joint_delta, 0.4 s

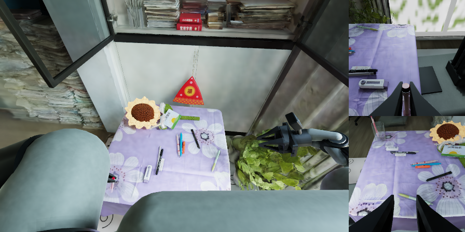R joints 34 58 33 -118 36 -3 -85, 386 -252 227, 15 91 -38, 99 -16 0, 26. L joints 3 78 -33 -83 45 -56 -83, 287 276 146, -12 -94 -33, -99 13 -1, 8. Torso joints 480. Base. Camera 63 62 692, 70 -1 -72, -1 -100 0

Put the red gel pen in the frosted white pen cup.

L502494501505498500494517
